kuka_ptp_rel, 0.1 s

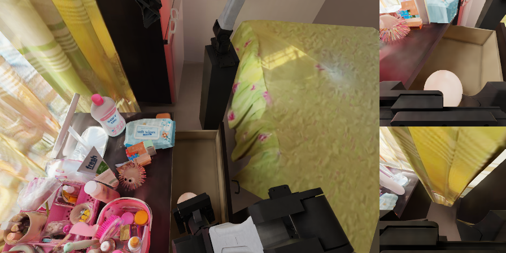R joints 0 73 72 -42 0 0, 335 -382 228, 73 1 -69, 1 -100 0, 74. L joints 2 114 43 -6 49 77, 305 293 -65, 17 -75 -64, -98 -18 -5, 71. Camera 323 366 714, -10 -46 -88, -98 21 0

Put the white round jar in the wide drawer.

L: PTP_REL {A1 0.03, A2 0.86, A3 0.10, A4 0.43, A5 0.02, A6 -0.01}
L: GRIP(61.3)
